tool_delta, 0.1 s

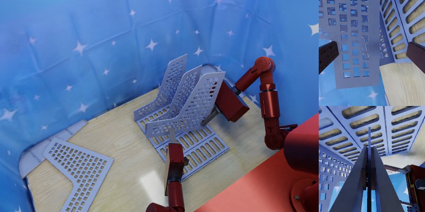R 175 760 498, -59 75 -29, 30 -14 -95, 3. L 40 745 404, -3 31 95, -8 95 -31, 94. Camera 852, 0 79 61, 100 0 0

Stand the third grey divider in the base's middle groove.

R500500500500500500497 L509513495488521501500
